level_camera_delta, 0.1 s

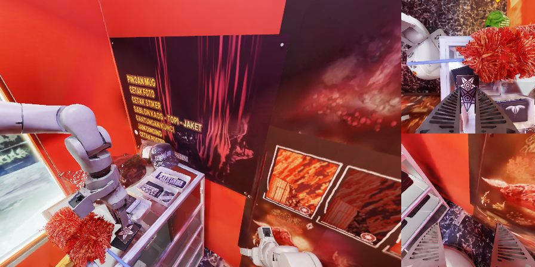R 250 857 381, -1 88 48, 100 2 -1, 119. L -288 563 345, 0 100 0, -84 0 53, 31. Base. Camera 644, 0 50 87, 100 0 0

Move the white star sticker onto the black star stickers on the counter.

R500500500500500500499 L499501499500500500497 B500500500
